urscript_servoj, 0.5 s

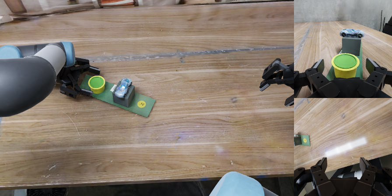R joints -218 -108 119 -97 -70 -13, 399 -292 260, 15 31 -94, -43 -84 -34, 67. L joints -177 -36 76 -76 -158 145, 634 192 36, -25 -94 -22, -97 25 1, 85. Camera -104 66 1009, 56 -4 -82, -7 -100 0
servoj([-3.8123, -1.8789, 2.0803, -1.6943, -1.2261, -0.2192]) # right
rq_move(54) # right
servoj([-3.0824, -0.6256, 1.3222, -1.3347, -2.7588, 2.5305]) # left
rq_move(1) # left

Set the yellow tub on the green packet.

servoj([-3.8123, -1.8779, 2.0803, -1.6943, -1.2261, -0.2192]) # right
servoj([-3.0126, -0.6705, 1.1553, -1.0338, -2.7011, 2.6282]) # left
